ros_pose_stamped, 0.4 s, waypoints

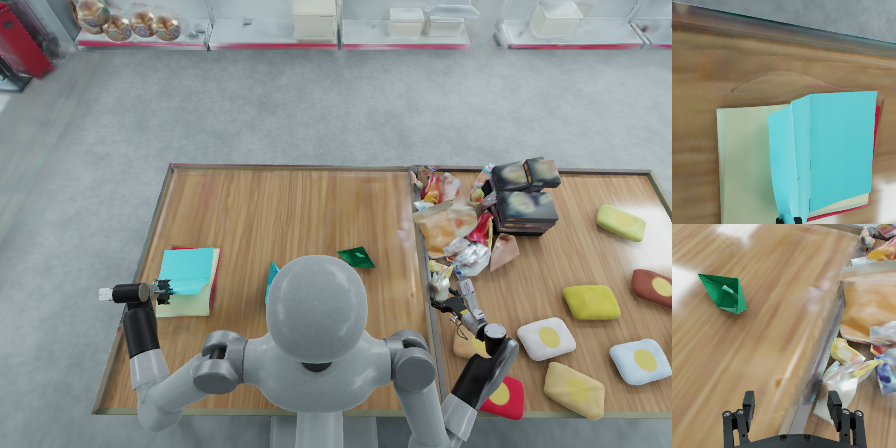R 253 -432 225, 74 31 -59, 39 -92 0, 69. L 308 569 144, 34 1 -94, 94 5 34, 8. Camera -138 -32 1418, 50 -2 -87, -2 -100 1
right_pose: {position: {x: 0.2532, y: -0.4321, z: 0.2255}, orientation: {x: -0.875, y: -0.178, z: -0.441, w: 0.087}}
right_gripper: {position: 0.0694}
left_pose: {position: {x: 0.3083, y: 0.5692, z: 0.1443}, orientation: {x: 0.678, y: 0.714, z: 0.122, w: 0.123}}
left_gripper: {position: 0.0084}

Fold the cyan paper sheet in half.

left_pose: {position: {x: 0.3726, y: 0.5746, z: 0.1752}, orientation: {x: 0.679, y: 0.710, z: 0.136, w: 0.131}}
left_gripper: {position: 0.0000}
